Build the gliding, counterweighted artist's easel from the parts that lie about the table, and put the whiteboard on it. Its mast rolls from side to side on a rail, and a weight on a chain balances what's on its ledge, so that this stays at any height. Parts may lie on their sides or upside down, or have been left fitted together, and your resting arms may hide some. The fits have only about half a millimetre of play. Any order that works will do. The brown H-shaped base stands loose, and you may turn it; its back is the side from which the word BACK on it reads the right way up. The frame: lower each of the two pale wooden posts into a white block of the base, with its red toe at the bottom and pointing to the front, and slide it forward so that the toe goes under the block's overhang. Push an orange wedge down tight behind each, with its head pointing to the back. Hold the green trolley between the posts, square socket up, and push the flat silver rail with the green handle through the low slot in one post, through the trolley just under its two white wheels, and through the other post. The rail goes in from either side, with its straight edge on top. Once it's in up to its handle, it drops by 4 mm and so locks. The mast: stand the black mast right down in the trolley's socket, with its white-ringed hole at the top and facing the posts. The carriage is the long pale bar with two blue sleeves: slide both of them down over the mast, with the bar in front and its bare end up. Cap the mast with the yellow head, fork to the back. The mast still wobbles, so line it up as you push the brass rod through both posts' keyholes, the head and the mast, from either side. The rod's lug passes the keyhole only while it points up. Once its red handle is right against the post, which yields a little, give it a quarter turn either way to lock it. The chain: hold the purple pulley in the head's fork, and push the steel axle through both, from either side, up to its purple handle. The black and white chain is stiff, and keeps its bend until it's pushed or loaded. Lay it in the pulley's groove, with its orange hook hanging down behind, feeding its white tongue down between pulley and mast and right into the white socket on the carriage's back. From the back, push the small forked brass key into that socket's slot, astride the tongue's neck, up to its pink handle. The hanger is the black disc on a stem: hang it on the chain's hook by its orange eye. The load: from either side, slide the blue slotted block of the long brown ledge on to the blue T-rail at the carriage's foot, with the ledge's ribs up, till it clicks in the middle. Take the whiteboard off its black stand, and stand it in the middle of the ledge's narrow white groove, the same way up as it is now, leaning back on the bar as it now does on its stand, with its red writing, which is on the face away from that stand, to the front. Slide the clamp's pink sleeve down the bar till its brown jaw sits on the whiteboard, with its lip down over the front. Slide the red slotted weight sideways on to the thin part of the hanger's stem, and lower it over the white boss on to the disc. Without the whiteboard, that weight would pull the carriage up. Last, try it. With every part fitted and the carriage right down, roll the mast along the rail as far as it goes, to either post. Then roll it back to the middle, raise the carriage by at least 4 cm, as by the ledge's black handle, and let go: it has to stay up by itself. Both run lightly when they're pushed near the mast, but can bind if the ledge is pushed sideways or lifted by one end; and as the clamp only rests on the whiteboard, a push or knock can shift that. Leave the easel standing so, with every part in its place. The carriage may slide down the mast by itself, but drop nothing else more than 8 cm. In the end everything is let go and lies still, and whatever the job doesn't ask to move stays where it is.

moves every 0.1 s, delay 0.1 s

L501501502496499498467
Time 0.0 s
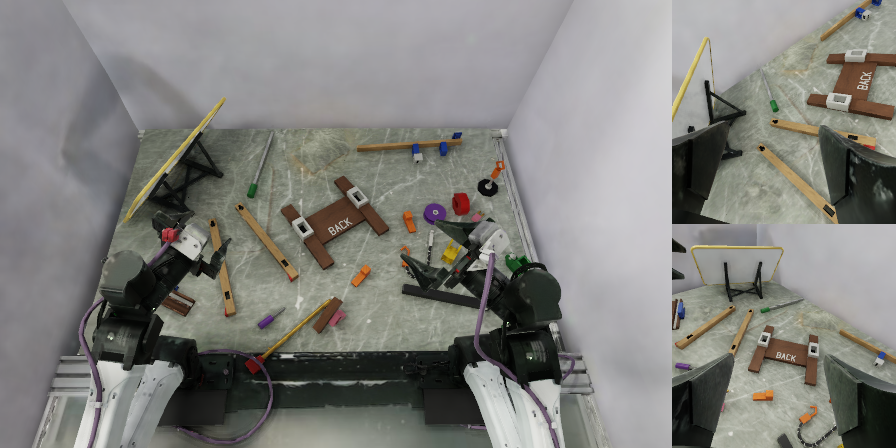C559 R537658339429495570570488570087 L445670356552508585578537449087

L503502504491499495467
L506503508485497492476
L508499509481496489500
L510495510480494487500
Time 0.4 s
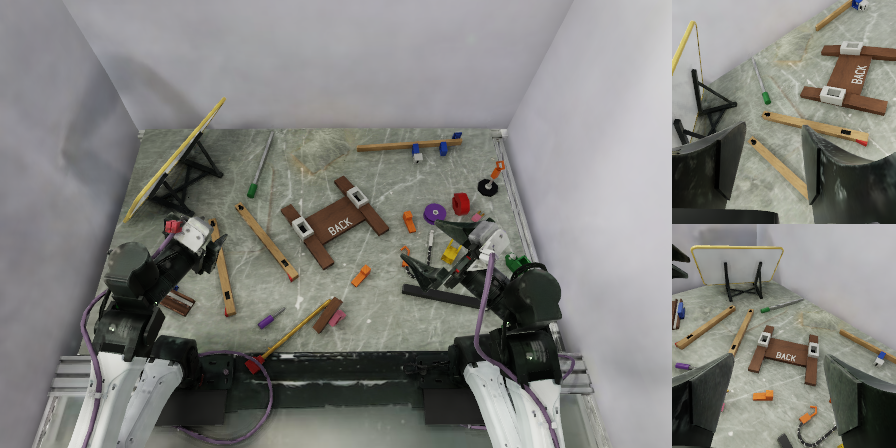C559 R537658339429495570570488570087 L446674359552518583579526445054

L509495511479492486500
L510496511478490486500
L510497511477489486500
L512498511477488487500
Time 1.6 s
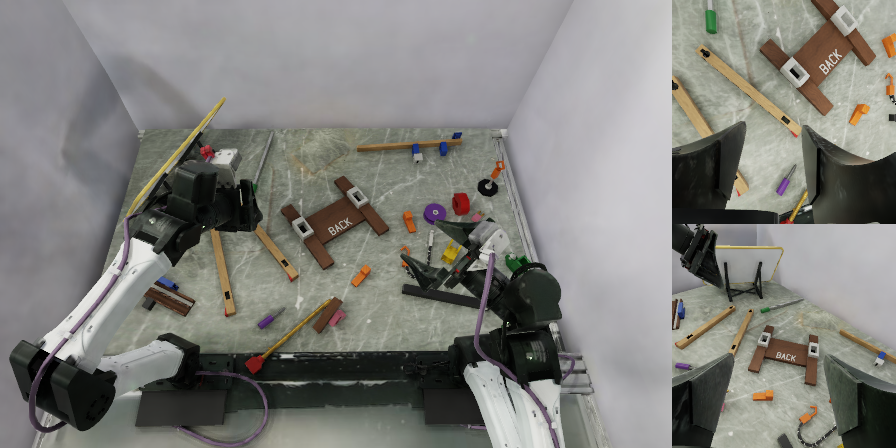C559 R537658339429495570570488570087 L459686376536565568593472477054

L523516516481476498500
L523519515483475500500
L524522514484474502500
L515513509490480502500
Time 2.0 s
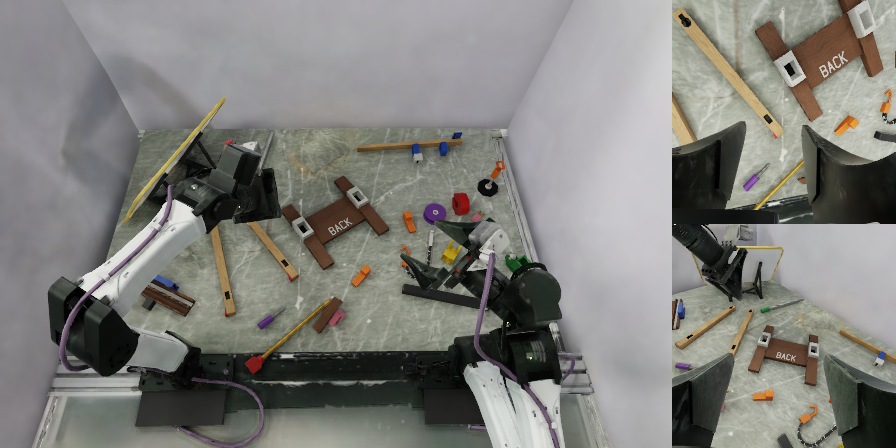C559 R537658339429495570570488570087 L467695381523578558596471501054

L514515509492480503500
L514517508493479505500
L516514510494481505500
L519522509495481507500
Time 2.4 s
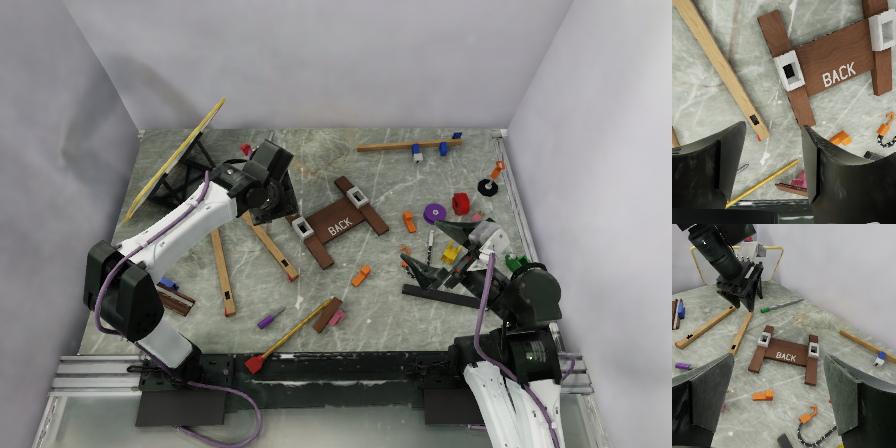C559 R537658339429495570570488570087 L474703385510585552595476520054

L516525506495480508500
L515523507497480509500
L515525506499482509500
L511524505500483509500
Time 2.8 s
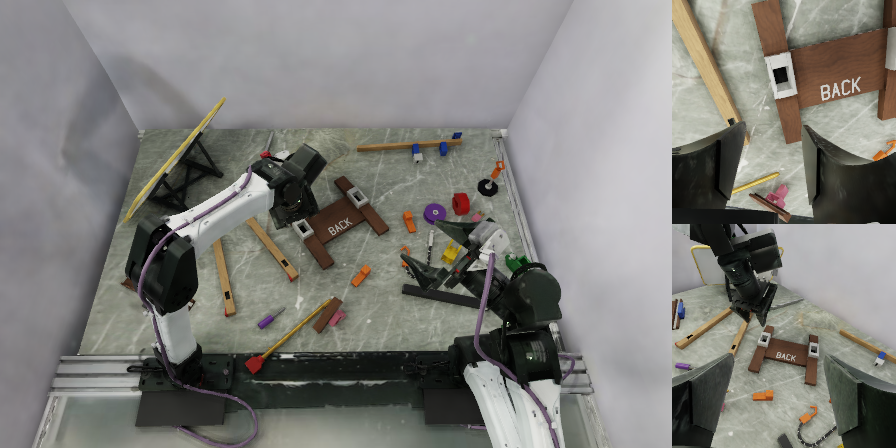C559 R537658339429495570570488570087 L480714387496589546592485535054

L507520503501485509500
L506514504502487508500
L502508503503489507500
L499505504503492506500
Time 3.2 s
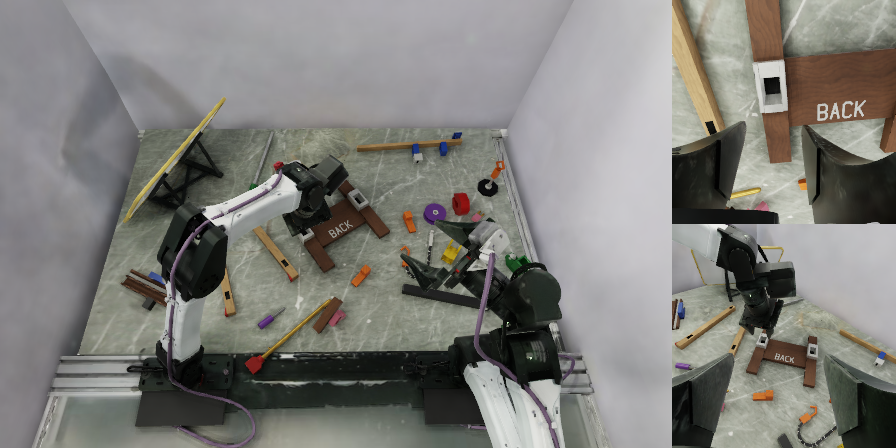C559 R537658339429495570570488570087 L483723387486589544589492545054

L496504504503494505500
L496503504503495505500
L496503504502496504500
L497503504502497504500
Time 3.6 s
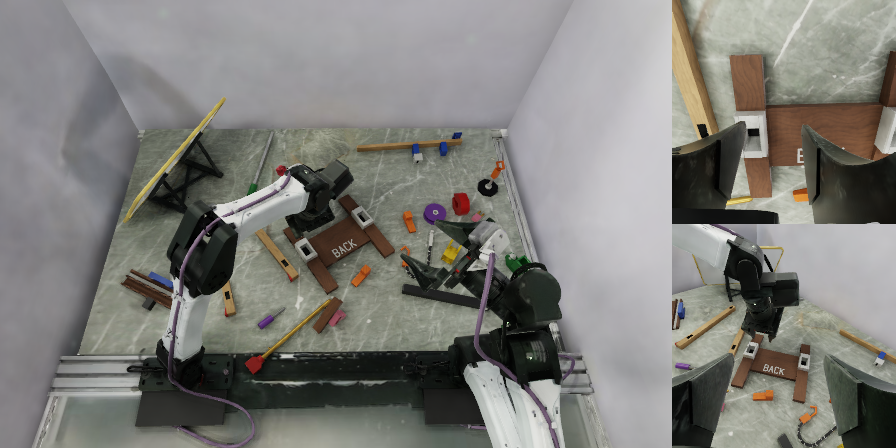C559 R537658339429495570570488570087 L483726388482588543587494549054

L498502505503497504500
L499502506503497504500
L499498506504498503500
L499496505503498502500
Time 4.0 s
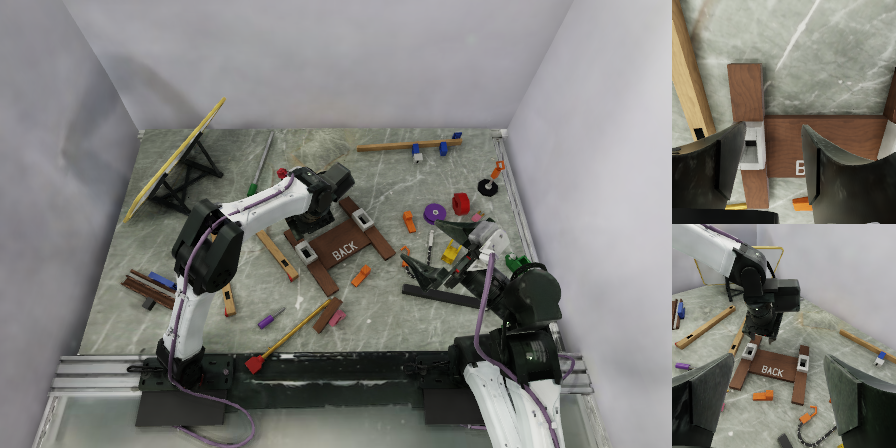C559 R537658339429495570570488570087 L483729388479588542586496551054

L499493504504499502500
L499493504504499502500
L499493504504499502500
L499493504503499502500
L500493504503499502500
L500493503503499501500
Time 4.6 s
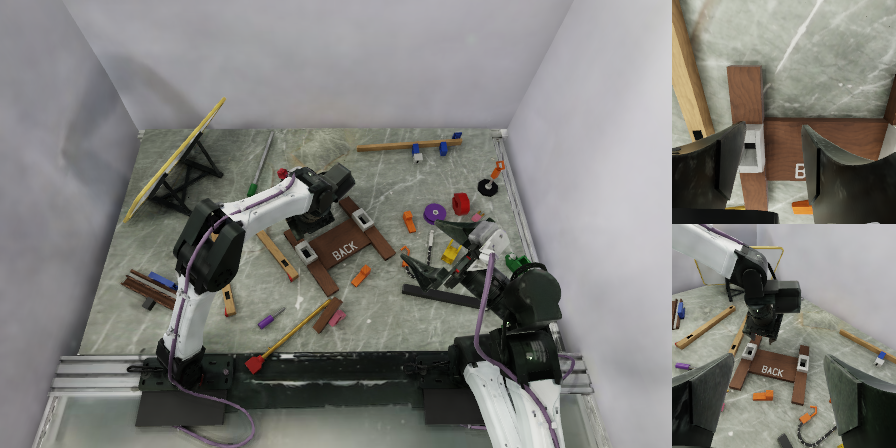C559 R537658339429495570570488570087 L482728389479588543586496551054

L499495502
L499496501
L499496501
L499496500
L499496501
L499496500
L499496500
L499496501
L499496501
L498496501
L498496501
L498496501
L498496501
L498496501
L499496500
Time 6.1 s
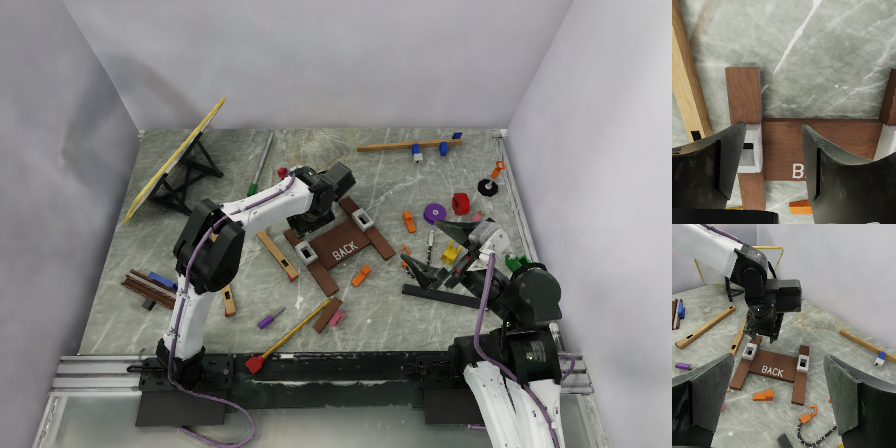C559 R537658339429495570570488570087 L482728389478587544586495551054

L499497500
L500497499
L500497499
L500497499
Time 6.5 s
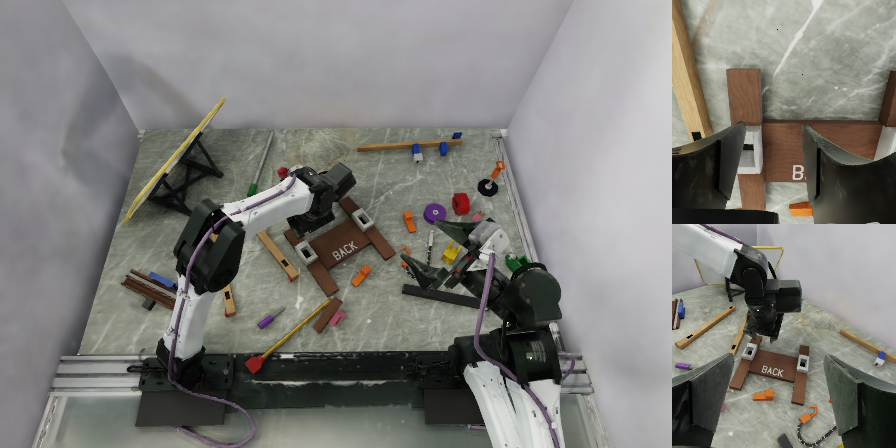C559 R537658339429495570570488570087 L482728389478587545586496551054

L501494488496500498500
L502490476492500495500
L502488466489500493500
L503485461487500492500
L501484461487500492500
L500485465488500492500
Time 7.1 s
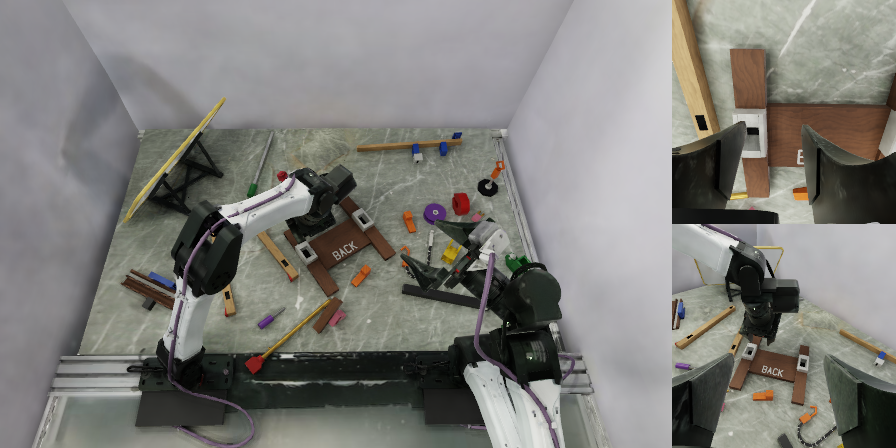C559 R537658339429495570570488570087 L484726383482591538585495552054

L498489468489500494500
L498492474491500495500
L498496478492500496500
L497499480493500496500
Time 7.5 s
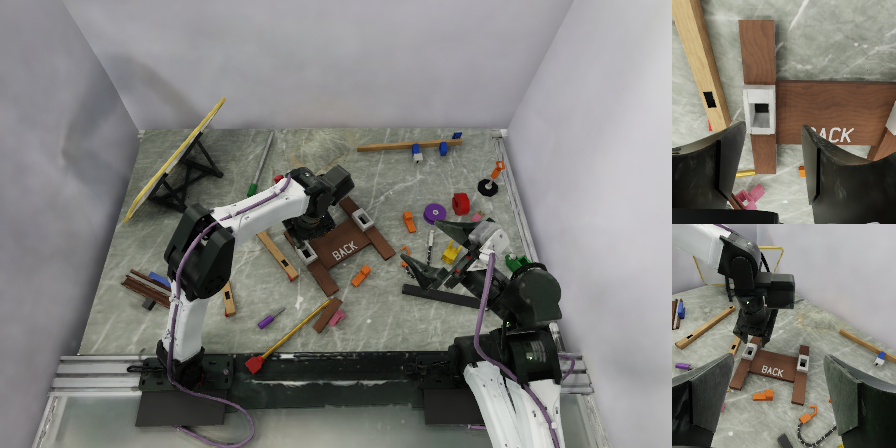C559 R537658339429495570570488570087 L484725378486593533585495552054

L497501481493500496500
L497501482493500496500
L499500484494500495500
L499498486495500495500
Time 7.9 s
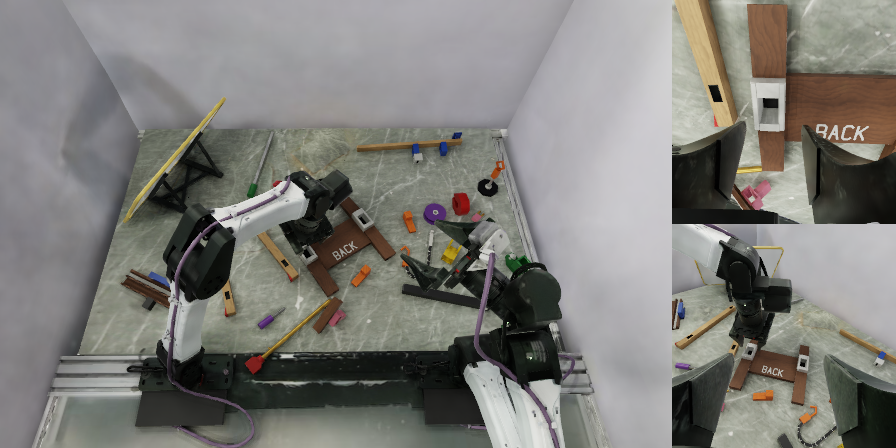C559 R537658339429495570570488570087 L483729374485595527585498552054

L500496489496500495500
L501493492498500495500
L502492494499500495500
L501492494499500495500
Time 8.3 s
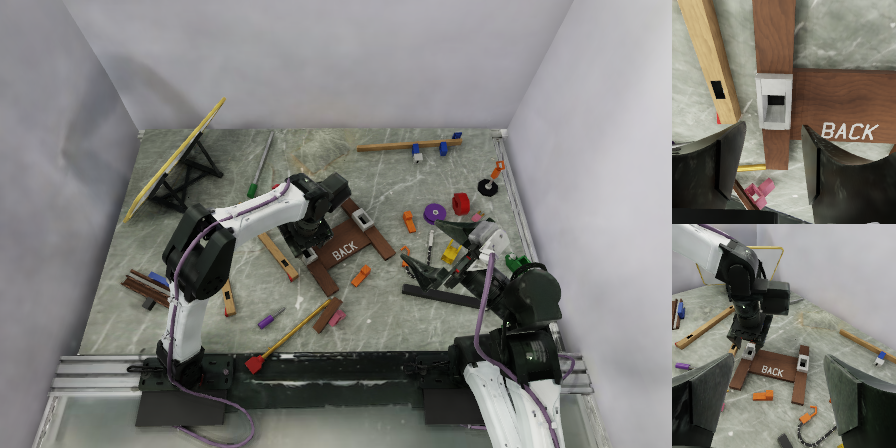C559 R537658339429495570570488570087 L483729373486596526585498552054

L501492495499500496500
L501492494498500496500
L501492494498500496500
L501492494498500496500
L501492494498500496500
L501492494498500496500
L500492495499500496500
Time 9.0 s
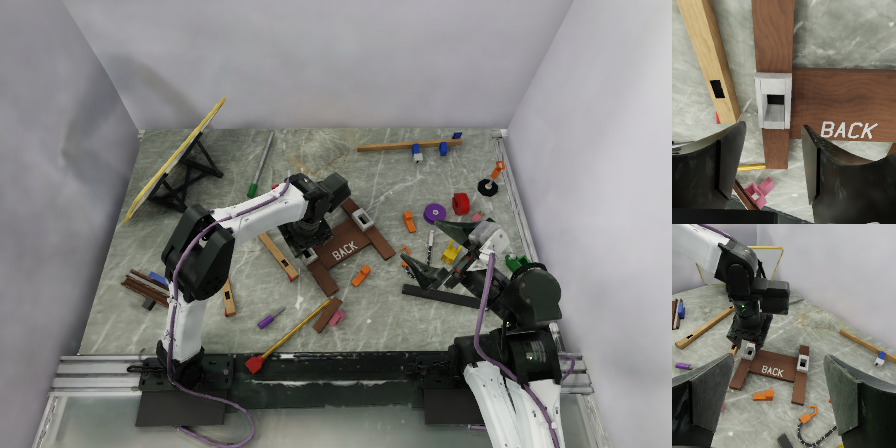C559 R537658339429495570570488570087 L483729373487596526585498552054

L500493495499500497500
L499495496
L499499497
L498501497
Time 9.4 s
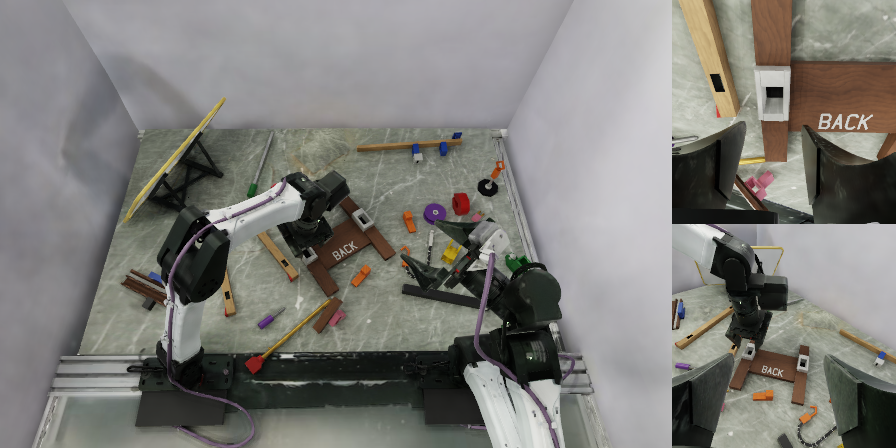C559 R537658339429495570570488570087 L484727373489596526585495552054

L498501498
L498501497
L498501498
L498501498
L498501498
L498501498
L498501498
L498501498
L498500498
hold
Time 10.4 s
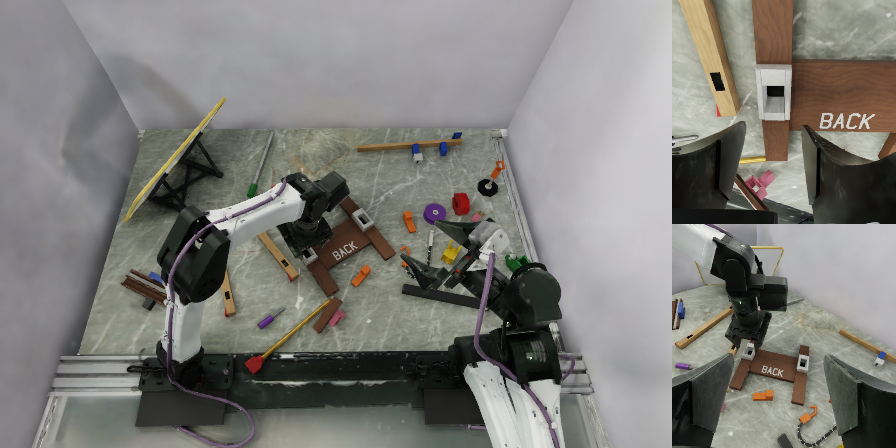C559 R537658339429495570570488570087 L484728372489596525585496552054

hold
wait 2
L498505502
L497511504
L497516505
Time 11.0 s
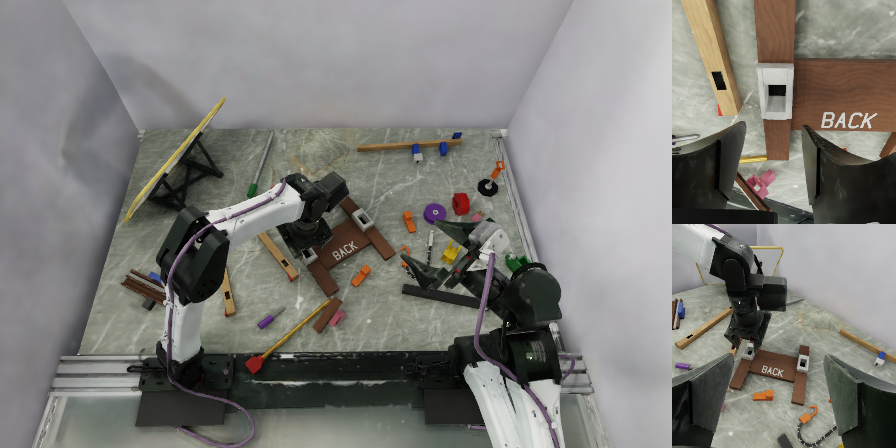C559 R537658339429495570570488570087 L483728371489596525585496553054

L498517508
L501514508
L502514507
L502515506
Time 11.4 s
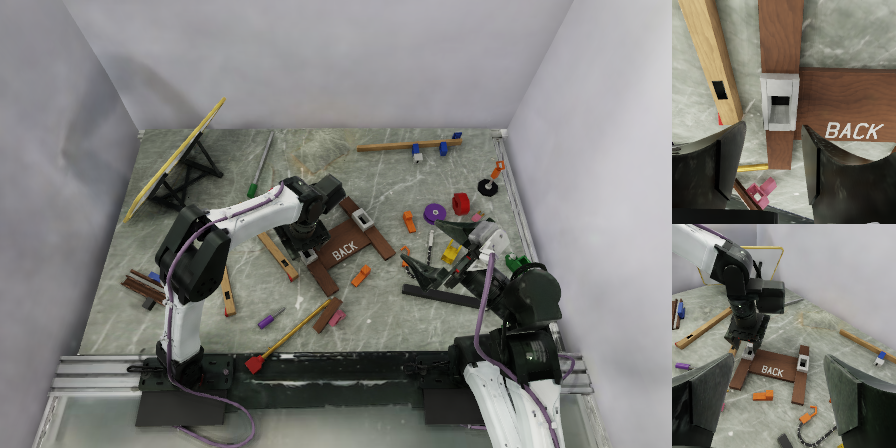C559 R537658339429495570570488570087 L482731372490596525585495553054

L500517505
L499518505
L499519505
L499520505
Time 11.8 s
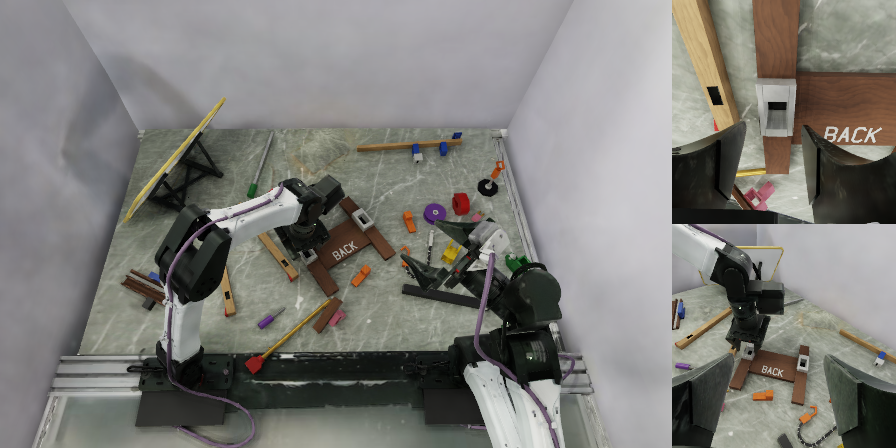C559 R537658339429495570570488570087 L482732373491596526585494553054

L500519504
L500517503
L500516503
L499516502498501502460
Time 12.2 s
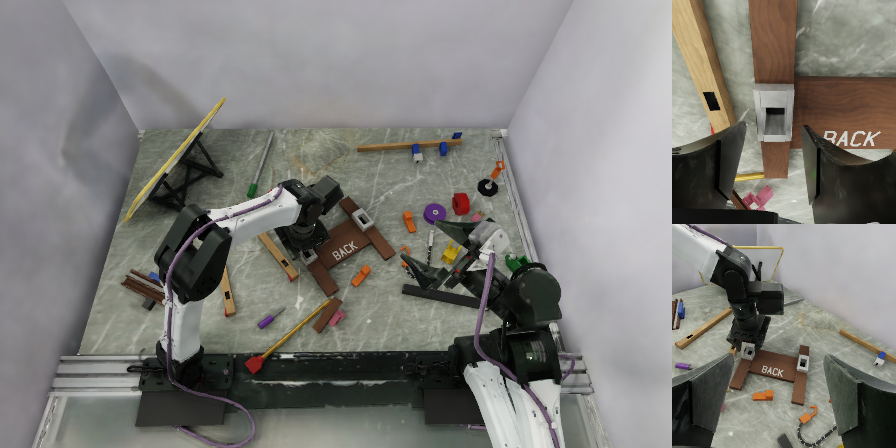C559 R537658339429495570570488570087 L482733374491596527585493553054

L499516501498501502460
L498516501497501503460
L499516501498500502467
L499516501498500502467
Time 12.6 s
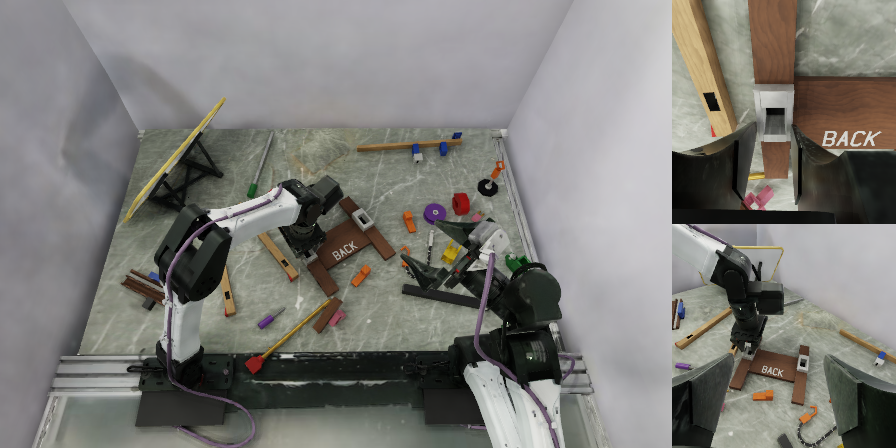C559 R537658339429495570570488570087 L482733374491596527585493553033

L499516501498500502467
L499516501498500502490
L499516501498500502490
L499516501498500502490
L499516501498500502490
L499516501498500502490
L499516501498500502490
L499516501498500502490
L499516501498500502490
L500508502498500502490
L500500503498500502490
L498500510498501503490
L497500516
L497500520
L497506518499501502500
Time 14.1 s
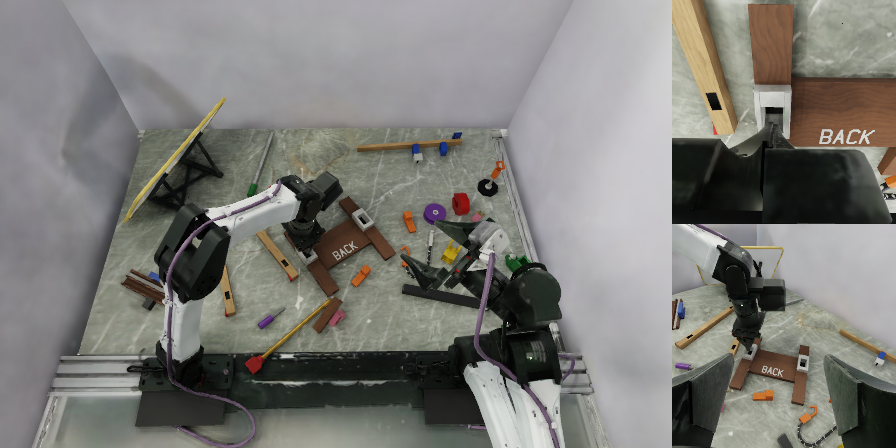C559 R537658339429495570570488570087 L482730377492596528584492553000

L497510511497502503500
L500500500500500500500
L500500500
hold
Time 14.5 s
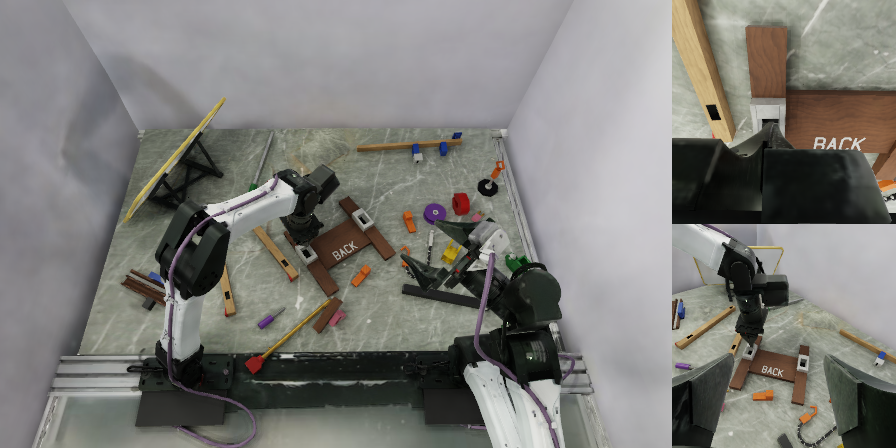C559 R537658339429495570570488570087 L481731379491596527584493553000

hold
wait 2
L501500500
L500500500
hold
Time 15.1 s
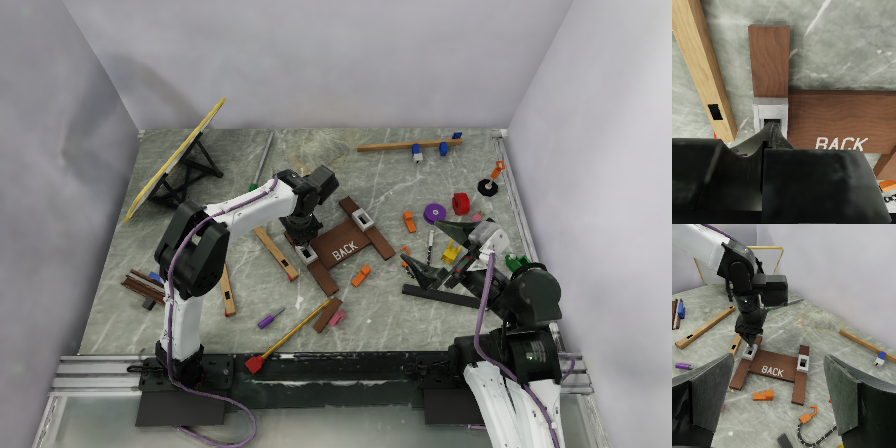C559 R537658339429495570570488570087 L480731378491596527584493553000

hold
L502499502
L502500502
L502500501
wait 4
L500500505500500500500
L499500507
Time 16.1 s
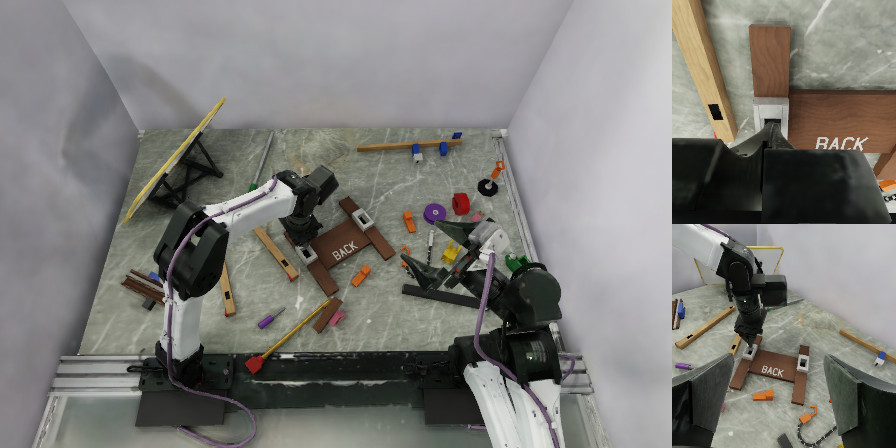C559 R537658339429495570570488570087 L480731378492596527584492553000

L500500510500501500500
L500500512
L501500514500503500500
L502501513500503501500
L502503509499503501500
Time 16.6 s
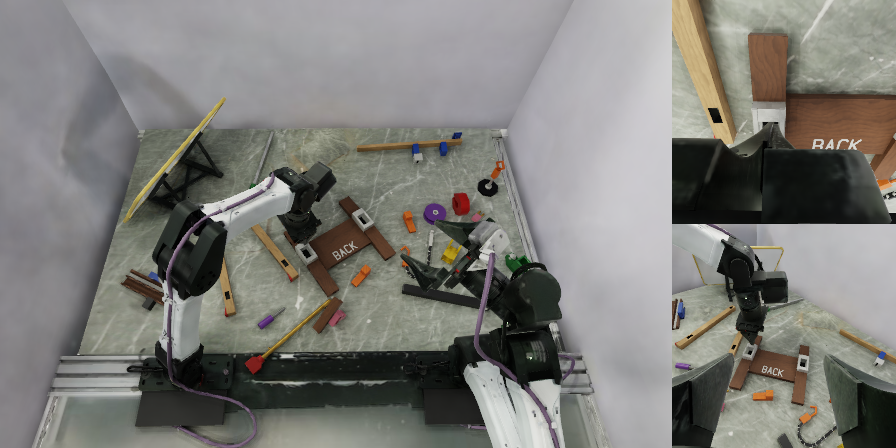C559 R537658339429495570570488570087 L480729381493596529584490554000

L502506506498503502500
L500509503497503503500
L500509503497503503500
L500509502497502503500
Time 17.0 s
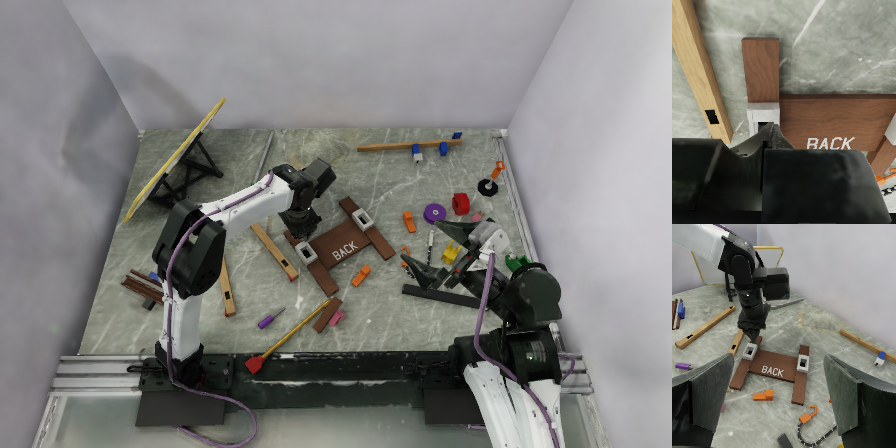C559 R537658339429495570570488570087 L480728382494595529584489553000

L499509502497502503500
L499509502497502503500
L499509502497502503500
L499509502497502503500
L499509502497502503500
L499509501498502502500
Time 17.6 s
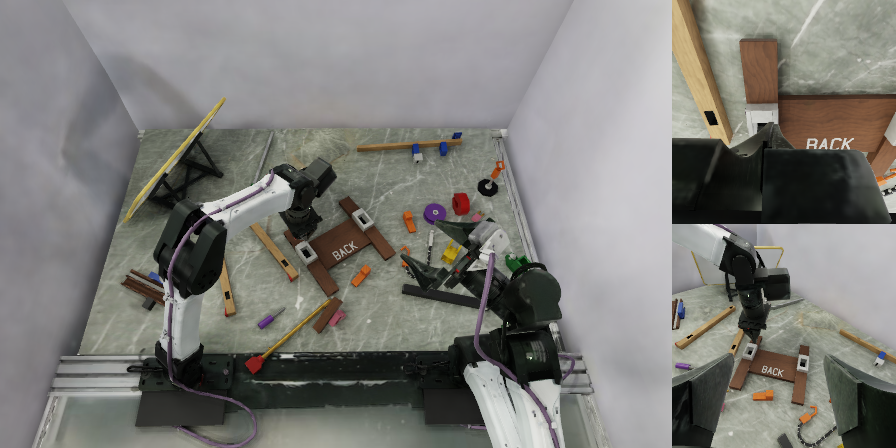C559 R537658339429495570570488570087 L481729383493595529585490552000

L498506499
L499501499
hold
hold
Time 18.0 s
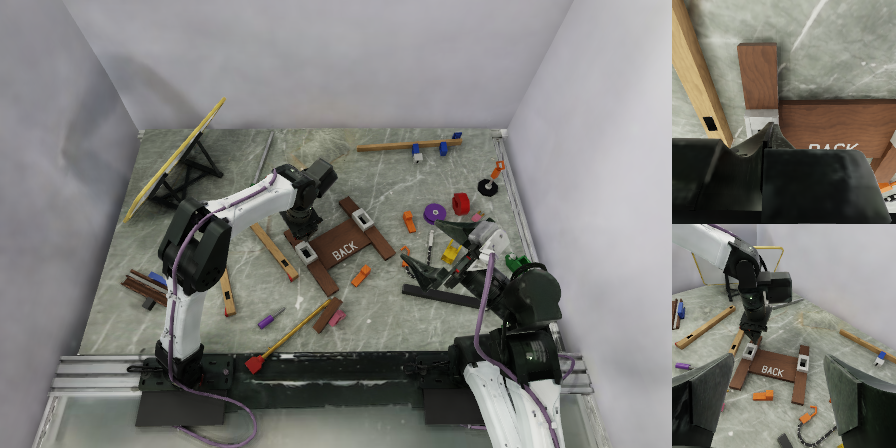C559 R537658339429495570570488570087 L480731383492596528586492551000

L499500499499500500540
L499500499499500500540
L499500499500500501540
L499500499500500501516
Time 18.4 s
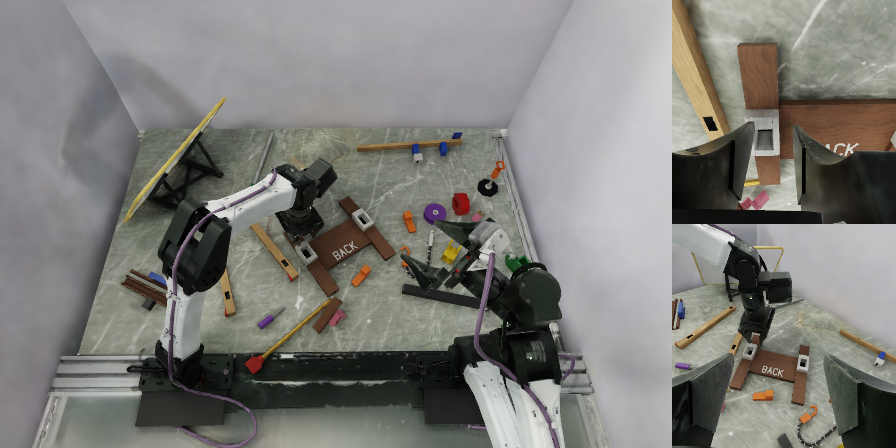C559 R537658339429495570570488570087 L480731383493596528586492551041

L500500499500500501512
L500500499500500501506
hold
hold
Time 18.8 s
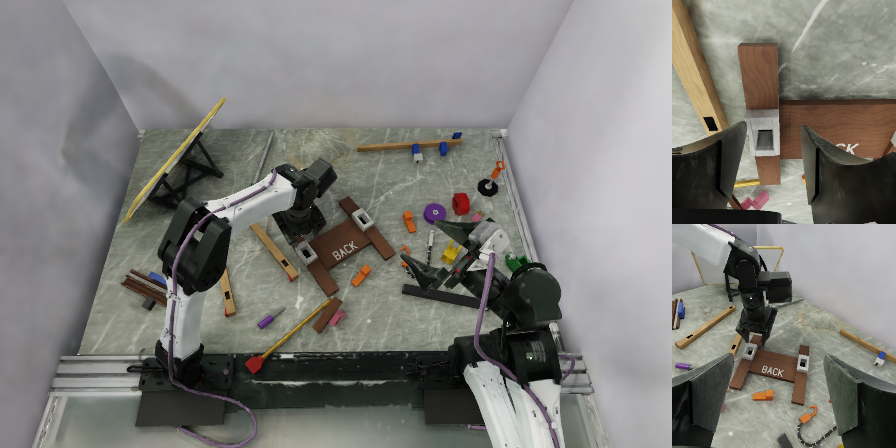C559 R537658339429495570570488570087 L480731383492596527586492551053

hold
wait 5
L502495494
L505490487499499501500
L507486481
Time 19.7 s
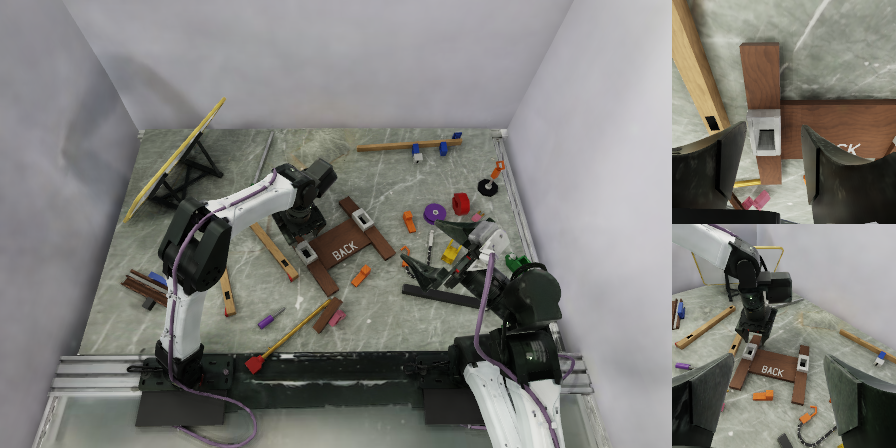C559 R537658339429495570570488570087 L480731382491596526586494551053

L508484479
L507484480
L504483484
L503481486501498499500
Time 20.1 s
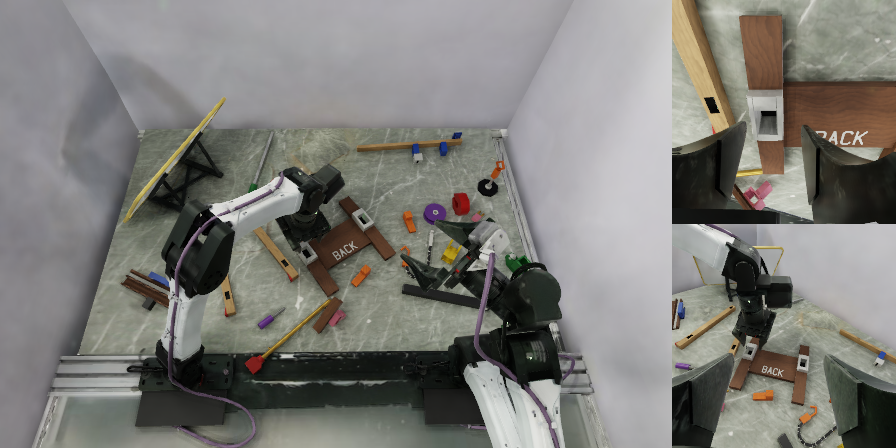C559 R537658339429495570570488570087 L483730377490597524586496551053

L502482490502498499500
L501486491502498499500
L502489492503498498500
L502491492503499498500
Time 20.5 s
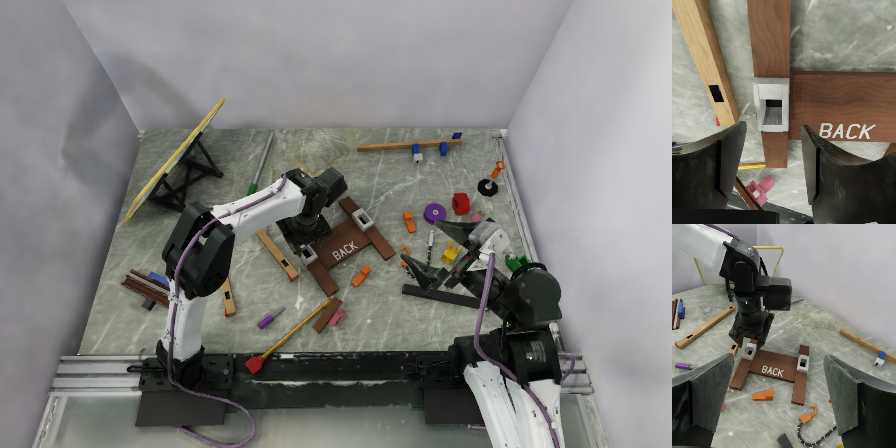C559 R537658339429495570570488570087 L483729375489597523585498552053

L502493492503499498500
L500493492
L499493493
L499492495
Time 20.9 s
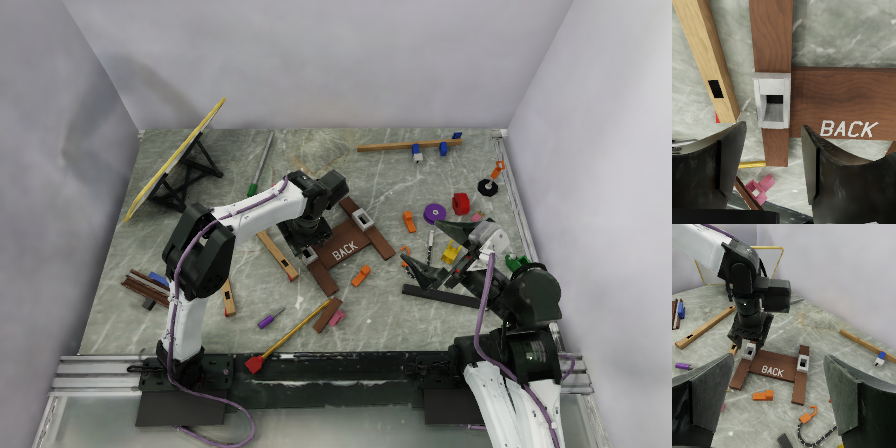C559 R537658339429495570570488570087 L483730373488597523585498552053

L500491496502500498500
L500491496502500498500
L500491496502500498500
L500491496502500498500
L500491496502500498500
L500492496
L500494497
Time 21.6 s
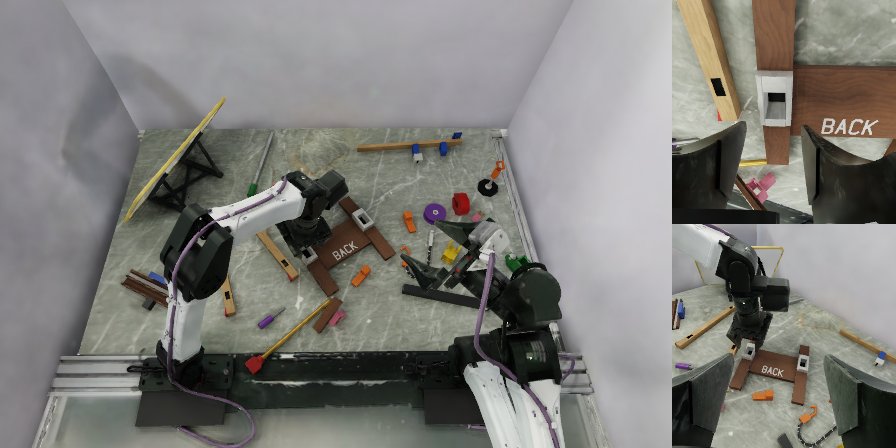C559 R537658339429495570570488570087 L483728373489596524585497552053

L500499498
hold
L500503500
L501502501
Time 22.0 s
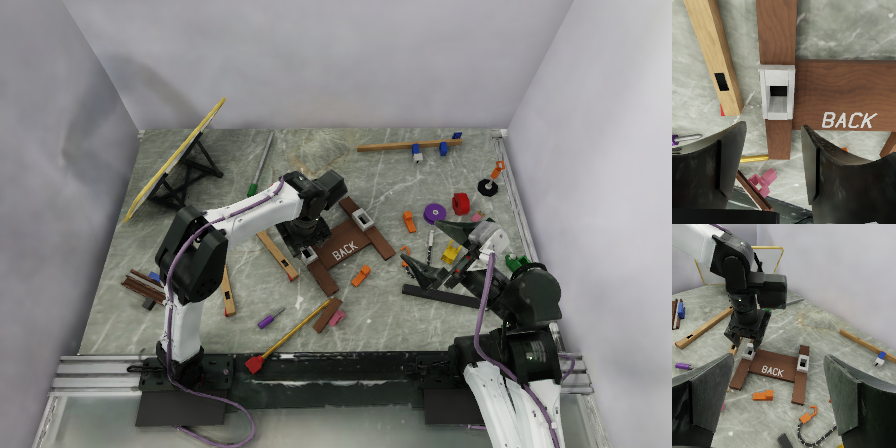C559 R537658339429495570570488570087 L483727372490596524585496552053

L501502501
L501502501
L501502501
L501502501
L501502501
L501502501
L501502501
L501502501
L501502501
L501502501
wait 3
L499508501
L498514503
L497519504
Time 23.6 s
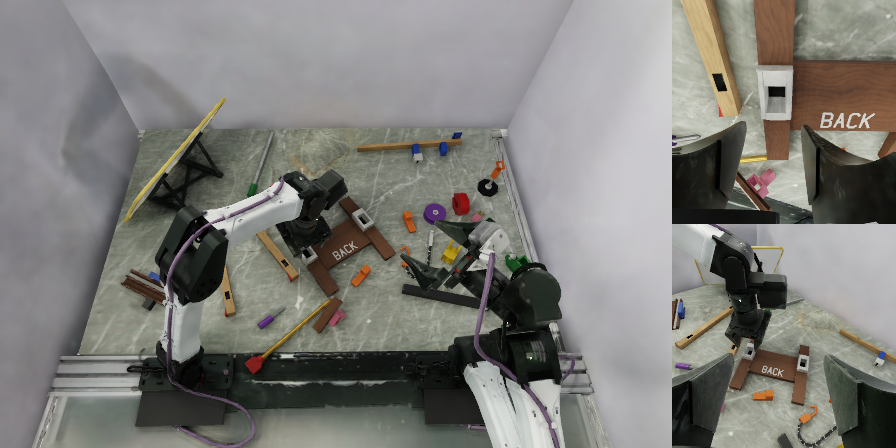C559 R537658339429495570570488570087 L483728372490596525585495552053

L497521504
L497517505
L497517505
L496517504
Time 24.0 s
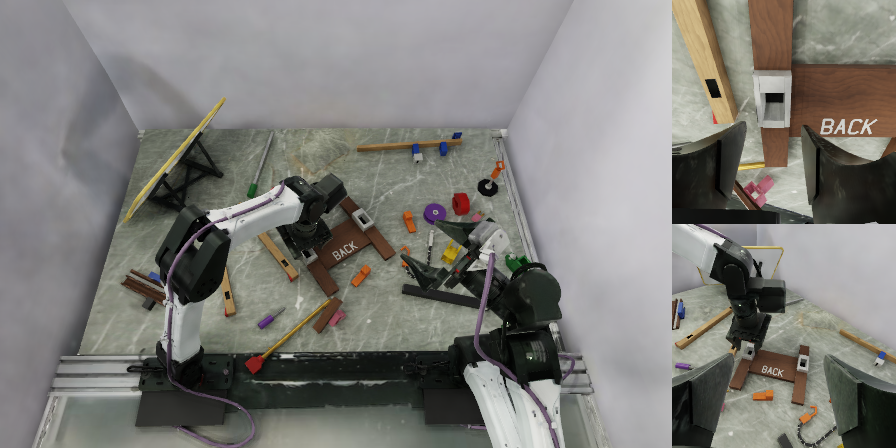C559 R537658339429495570570488570087 L484730373491596526585493552053

L495519503
L494519503
L494519504
L493519505
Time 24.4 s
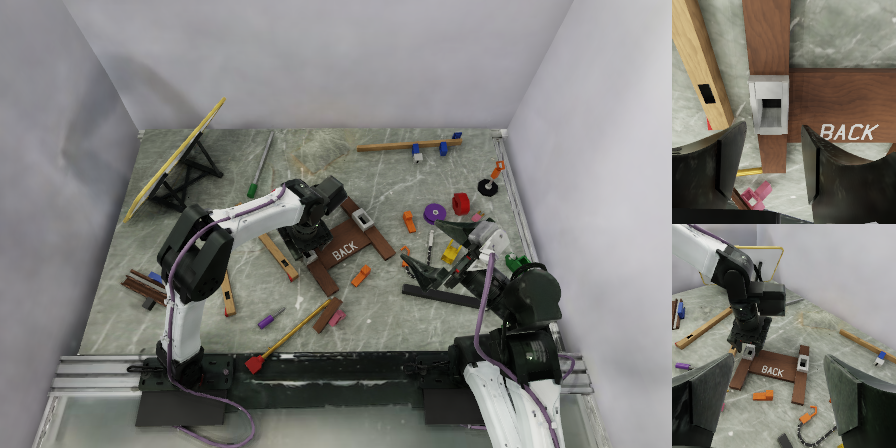C559 R537658339429495570570488570087 L484733373491596526585493552053

L494516504
L494514502
L494511502
L494510501
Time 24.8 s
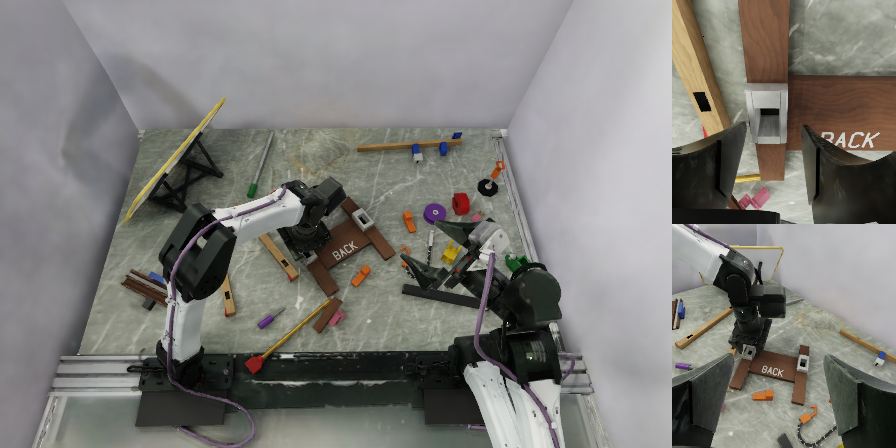C559 R537658339429495570570488570087 L484735374492596527585493553053

L494510501498501502500
L494510500498501502500
L493510500498501503500
L494509500498501503500
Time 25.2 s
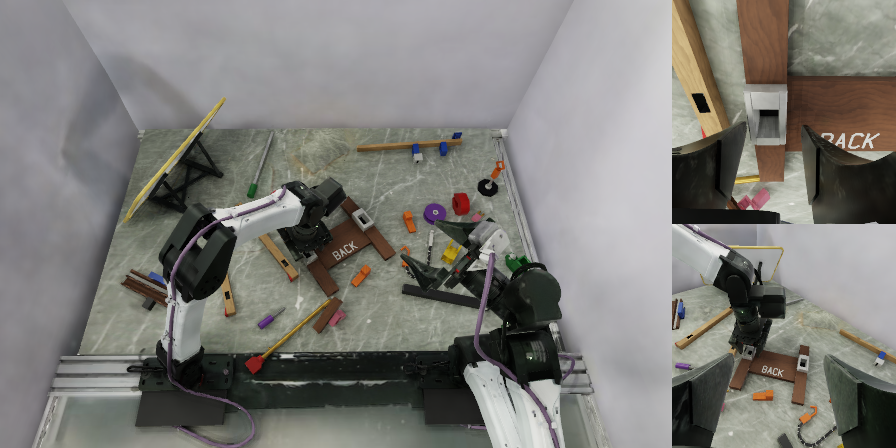C559 R537658339429495570570488570087 L484735374492596527585493553053

L494508501498501502500
L494508501498501502500
L494508501498501502500
L494508501498501502500
L494508500498501502500
L494507500498500502500
L495507500498500502500
